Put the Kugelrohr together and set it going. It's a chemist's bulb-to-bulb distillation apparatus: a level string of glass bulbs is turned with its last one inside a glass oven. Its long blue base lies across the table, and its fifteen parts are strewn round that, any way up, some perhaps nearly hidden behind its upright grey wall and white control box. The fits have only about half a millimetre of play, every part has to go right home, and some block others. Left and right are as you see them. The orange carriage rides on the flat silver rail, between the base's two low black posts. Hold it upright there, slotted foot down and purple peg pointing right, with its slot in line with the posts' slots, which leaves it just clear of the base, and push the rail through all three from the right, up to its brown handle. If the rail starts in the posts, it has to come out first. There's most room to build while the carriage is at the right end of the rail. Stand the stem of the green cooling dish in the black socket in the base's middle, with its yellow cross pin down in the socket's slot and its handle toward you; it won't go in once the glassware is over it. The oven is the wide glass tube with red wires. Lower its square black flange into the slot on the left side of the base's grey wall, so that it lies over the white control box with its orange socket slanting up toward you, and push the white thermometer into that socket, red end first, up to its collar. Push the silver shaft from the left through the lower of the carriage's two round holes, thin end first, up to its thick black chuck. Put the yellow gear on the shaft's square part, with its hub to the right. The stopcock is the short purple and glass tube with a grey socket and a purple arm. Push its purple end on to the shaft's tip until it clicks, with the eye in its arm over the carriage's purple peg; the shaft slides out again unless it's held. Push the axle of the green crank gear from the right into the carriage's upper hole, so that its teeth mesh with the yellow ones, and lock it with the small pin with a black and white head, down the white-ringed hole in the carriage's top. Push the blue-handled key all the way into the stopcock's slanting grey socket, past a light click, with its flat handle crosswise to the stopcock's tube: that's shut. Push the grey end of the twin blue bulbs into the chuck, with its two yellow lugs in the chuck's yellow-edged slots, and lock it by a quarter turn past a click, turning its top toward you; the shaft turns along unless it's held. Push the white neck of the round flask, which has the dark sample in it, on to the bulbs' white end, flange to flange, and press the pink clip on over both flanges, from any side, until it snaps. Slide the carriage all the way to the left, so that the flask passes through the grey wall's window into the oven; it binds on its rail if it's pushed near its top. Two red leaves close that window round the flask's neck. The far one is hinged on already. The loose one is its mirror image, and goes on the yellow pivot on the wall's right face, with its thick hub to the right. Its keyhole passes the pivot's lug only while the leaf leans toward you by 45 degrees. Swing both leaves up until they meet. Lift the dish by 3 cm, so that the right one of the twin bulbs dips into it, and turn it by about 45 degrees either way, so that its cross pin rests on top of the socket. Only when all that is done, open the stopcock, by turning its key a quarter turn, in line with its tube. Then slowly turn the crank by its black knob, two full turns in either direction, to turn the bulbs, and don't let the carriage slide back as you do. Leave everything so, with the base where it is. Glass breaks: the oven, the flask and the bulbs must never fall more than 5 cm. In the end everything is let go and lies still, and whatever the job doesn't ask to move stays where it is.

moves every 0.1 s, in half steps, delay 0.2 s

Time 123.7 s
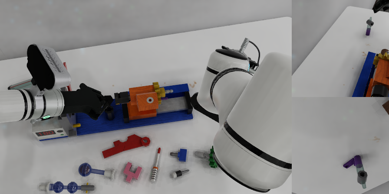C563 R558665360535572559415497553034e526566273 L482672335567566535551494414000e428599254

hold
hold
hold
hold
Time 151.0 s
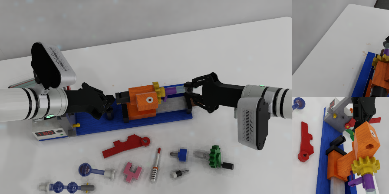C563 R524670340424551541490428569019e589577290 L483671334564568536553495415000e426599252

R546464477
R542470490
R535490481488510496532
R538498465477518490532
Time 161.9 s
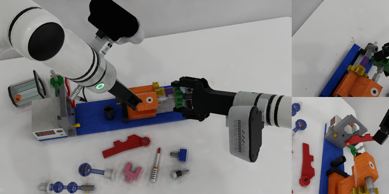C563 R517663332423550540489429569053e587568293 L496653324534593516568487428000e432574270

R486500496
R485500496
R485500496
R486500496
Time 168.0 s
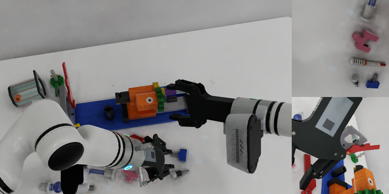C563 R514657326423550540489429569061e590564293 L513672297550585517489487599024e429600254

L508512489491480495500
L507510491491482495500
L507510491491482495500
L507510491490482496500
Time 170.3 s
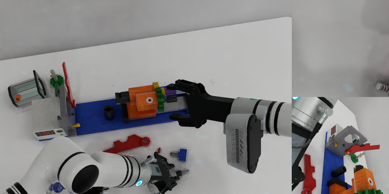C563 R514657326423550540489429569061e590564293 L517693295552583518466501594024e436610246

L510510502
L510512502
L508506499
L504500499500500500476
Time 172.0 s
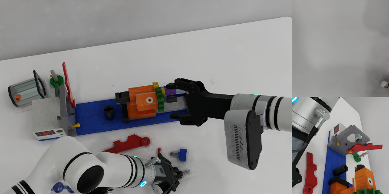C563 R513654328425554537483430569061e588558293 L519690295553583517466502594012e436609248

R486434550512480474500e466418485 L489466517523528510490
R486436548514480476500e460430482 L491478517521528507490
R492456535511486481500 L492490511513518506490
R489456535511486481500 L494486511513516506490
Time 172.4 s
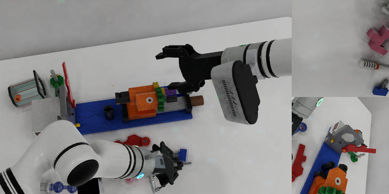C563 R510641337431566530462432562061e579539292 L518681298552583519483488598012e432604252

R488450539508484477500 L496484510519524507490
R481454531509482483500 L494486511515518504490
R478456527509482483500 L494488511513516506490
R485454532507482479500 L494484511517522507490
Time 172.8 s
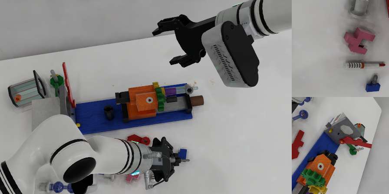C563 R510633344438573528449435556061e569530289 L517678299551583521497478597012e431602254

R479454529508484485500 L496486510515518504490
R482458525507484483500 L494488511513518506490
R487454532508482477500 L494484511517524507490
R482458527509484483500 L496484512514516504490
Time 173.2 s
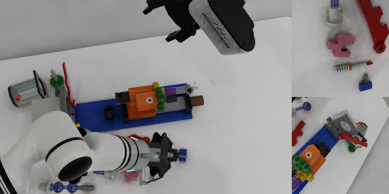C563 R507623351445580525435440547061e558528286 L516676302551583523512467593012e429599255

R489486508503492492500 L495486509515518506490
L496482512521528507490
Re508500503 L493480517523528508490
Re508500503 L491480517523528510490
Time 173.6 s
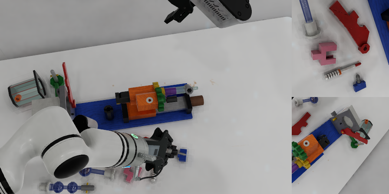C563 R505616355451584524426445539061e553530285 L515673304551582525529457585012e428595257

R501496504 L494480515523528510490
L494478515523528508490
L492478515521530507490
L492478515521528507490
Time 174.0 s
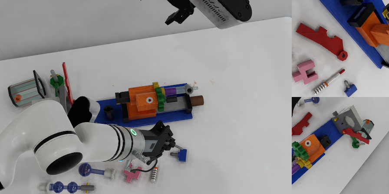C563 R505617355451584524426446540061e554530286 L514669307551581528548446569012e426591259

L491478517523526508490
L494480515523528510490
L493480517523528510490
L494478515521528507490
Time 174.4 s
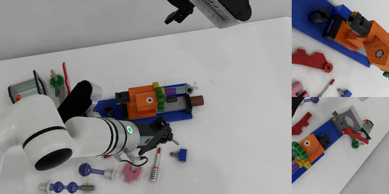C563 R505617355451584524426445539061e554530286 L512665310553580529565440547012e423586260

L492480515521528507490
L491478517523528508490
L491480517523528508490
L494480515521528509490
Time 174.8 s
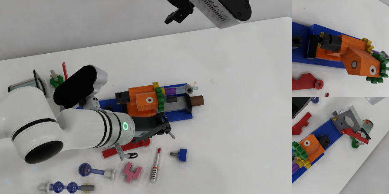C563 R505617355451584524426445539061e554530286 L511661313555578531576439521012e422581261

L492480515521526509490
L493478517521526507490
L492480515521528507490
L491478517521528507490
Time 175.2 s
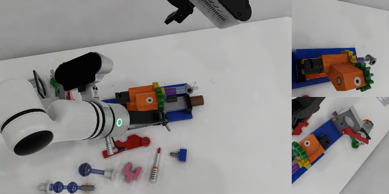C563 R505617355451584524426445539061e554530286 L510657315556576531582443494012e420576262

L491478517521526507490
L492480515521526507490
L494478515521526507490
L493478517521526507490
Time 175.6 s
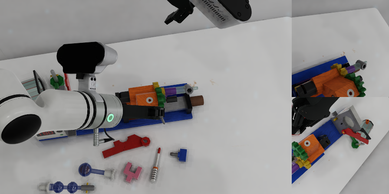C563 R505617355451584524426445539061e554530286 L508653318558575531581451467012e419573262

L493478517521526507490
L494480515521526507490
L492482513521526507490
L492482513519526507490
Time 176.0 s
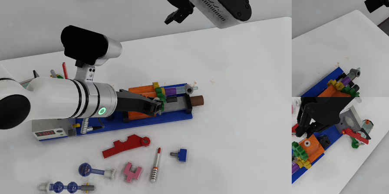C563 R505617355451584524426445539061e554530286 L507648321561573531573464442012e418572261

L492488513519526507490
L492494513519526507490
L495504509517526507490
L496508510515522506490
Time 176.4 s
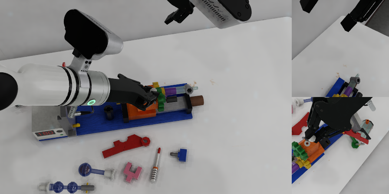C563 R505617355451584524426445539061e554530286 L505645324562572530561480423012e417573260

L499508504510516504490
L499508504510514502490
L499510506512516504490
L497512504512516504490
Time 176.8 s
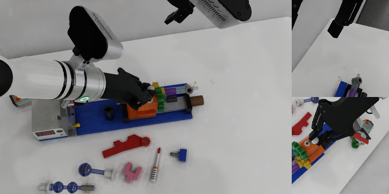C563 R505617355451584524426445539061e554530286 L504646326564572529548492413012e418576260

L501506504508510501490
L502504500
hold
hold
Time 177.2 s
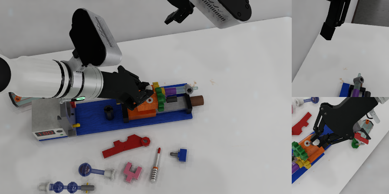C563 R505617355451584524426445539061e554530286 L503648328564571528540499408012e419579260

hold
L504502499
L502506498
L502508498498500500490
L502510500
L502506498
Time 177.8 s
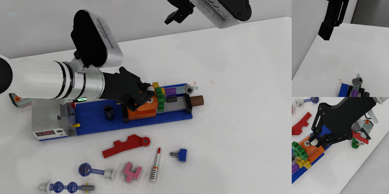C563 R505617355451584524426445539061e554530286 L504648327565571528540499408012e420580260

hold
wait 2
L500506500
L500512500
L498514500
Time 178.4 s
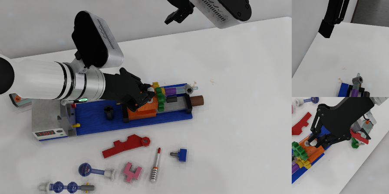C563 R505617355451584524426445539061e554530286 L504649327565571527540498408012e420580260

L498516498
L496520497
L500500500500500500490
L500500500
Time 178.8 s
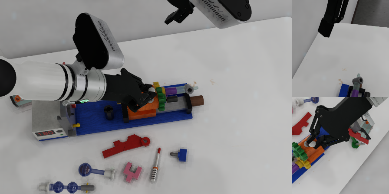C563 R505617355451584524426445539061e554530286 L505650328565570528540499408012e421581260

hold
hold
L498504498
L496508497498500502490
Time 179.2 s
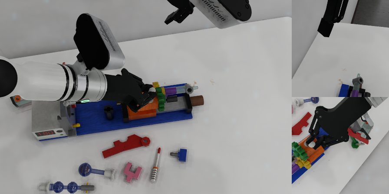C563 R505617355451584524426445539061e554530286 L505650328565570528540499408012e421582260

L498506498
L500504498
hold
hold
hold
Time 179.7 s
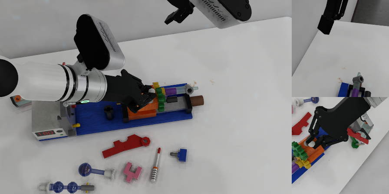C563 R505617355451584524426445539061e554530286 L505651328565571527540498409012e421582260

hold
L496506499
L494510499
L496512497
L496516499
L496514499
L496516497
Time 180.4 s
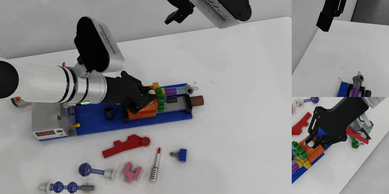C563 R505617355451584524426445539061e554530286 L505652328565571527540498408012e421583260

L494522497
L500500500500500500490
L500500500
hold
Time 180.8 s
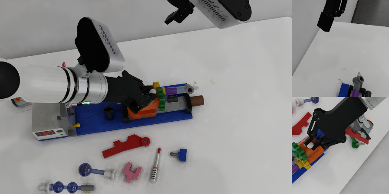C563 R505617355451584524426445539061e554530286 L505653328566570528540498408012e422584260

hold
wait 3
L498504500500500500514
L498504500500500500512
L498502500500500500509
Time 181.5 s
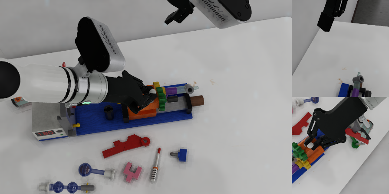C563 R505617355451584524426445539061e554530286 L505653328566570528540498408013e422584260

hold
hold
hold
hold
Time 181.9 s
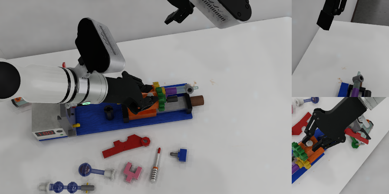C563 R505617355451584524426445539061e554530286 L505653328566570527540498408022e422584260

L490488496
L481478491
L467466489
L460460486
L473474494
L488492498
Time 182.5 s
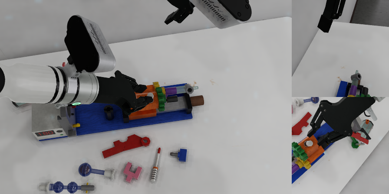C563 R505617355451584524426445539061e554530286 L501648326566570527539498408022e418582258

hold
hold
hold
hold
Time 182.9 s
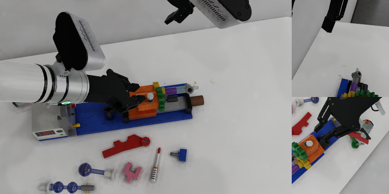C563 R505617355451584524426445539061e554530286 L498646325566570527540499408022e416580256

L506492503492492511477
L512486504486484524477
L519474511491488531488
L518472513491488531500
L517476511489488531500
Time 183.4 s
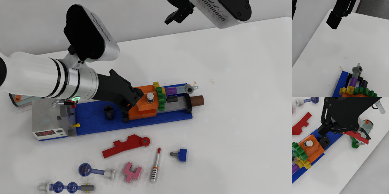C563 R505617355451584524426445539061e554530286 L499646325556579526549494413000e419572262

L517476509489488531500
L521496509490490527500
L525514510491494521500
L519518505492496513500
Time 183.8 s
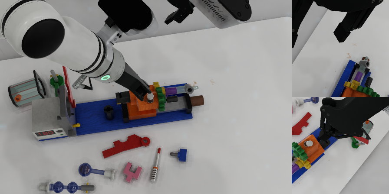C563 R505617355451584524426445539061e554530286 L502642327535591523560497420000e432559272

L516516502497498506500
L508518501
L504520503
L505516505
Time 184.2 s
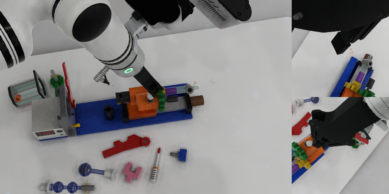C563 R505617355451584524426445539061e554530286 L505645328527594520563499422000e442558276

L504516503
L504516503
L502516502
L502510502
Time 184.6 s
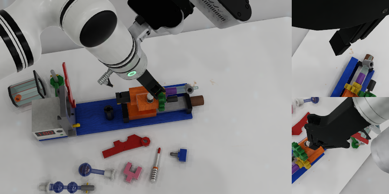C563 R505617355451584524426445539061e554530286 L506648329527594520563499422000e443560277

L500504502
hold
hold
R516498499503502496500
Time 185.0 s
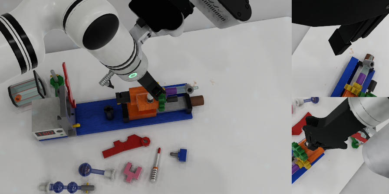C563 R505617355451584524426445539061e554530285 L506649329527594520563499422000e444561277

R531494499505506493500
R531490499505506491500
R524492500503504492500
R518494499503504494500
R518496501503504494500
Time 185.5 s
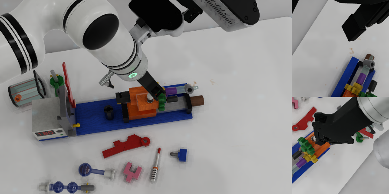C563 R510616354456585527425448540061e554526283 L506649329527594520563499422000e444561277

R514494500
R516496500503502496500
R516496499503504494500
R512496498
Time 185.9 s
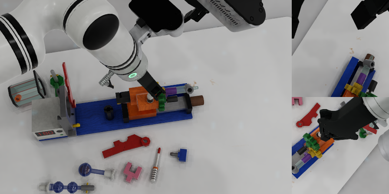C563 R514615354459586530424450542061e553523281 L506649329527594520563499422000e444561277

R504498501
hold
hold
hold
